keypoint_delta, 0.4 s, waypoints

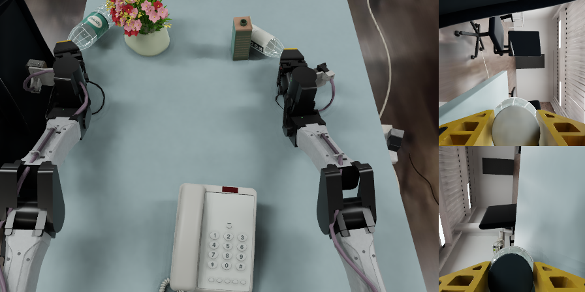R 218 805 766, -1 9 100, 7 99 -9, 31. L -360 791 752, -35 8 93, 5 -99 11, 31. Camera 854, 4 86 52, 100 -4 0

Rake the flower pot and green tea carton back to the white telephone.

R514492500425534484423473490 L500500500499531497501469503
